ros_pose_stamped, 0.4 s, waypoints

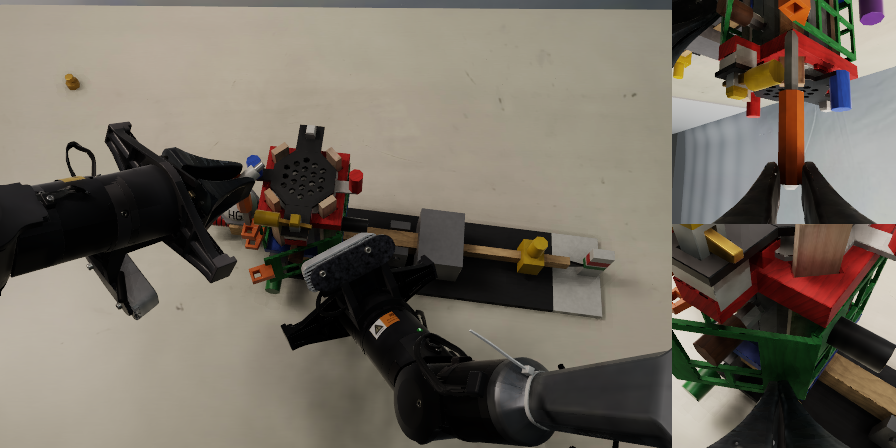R 248 16 91, 73 37 -57, 45 -89 0, 0. L 272 106 232, 52 -67 -53, 79 61 1, 13. Camera -4 23 705, 44 -2 -90, -1 -100 1
right_pose: {position: {x: 0.2483, y: 0.0155, z: 0.0905}, orientation: {x: -0.861, y: -0.207, z: -0.452, w: 0.107}}
right_gripper: {position: 0.0000}
left_pose: {position: {x: 0.2723, y: 0.1063, z: 0.2323}, orientation: {x: 0.386, y: 0.785, z: -0.211, w: 0.437}}
left_gripper: {position: 0.0133}

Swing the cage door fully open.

right_pose: {position: {x: 0.2562, y: 0.0249, z: 0.0879}, orientation: {x: -0.860, y: -0.215, z: -0.450, w: 0.111}}
left_gripper: {position: 0.0000}
